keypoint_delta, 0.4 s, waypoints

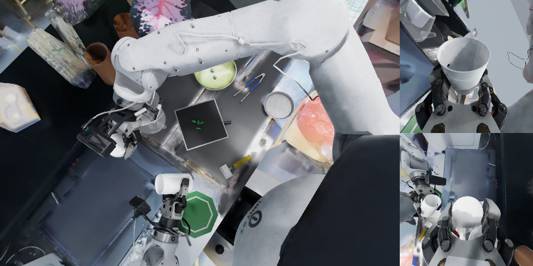R -219 576 100, -40 67 -62, -84 0 54, 66. L -64 704 27, 20 -4 98, 58 -80 -16, 62. Camera 885, 0 97 24, 100 0 0

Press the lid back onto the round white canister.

R500500500465500522535501478 L492496506480566509502472495
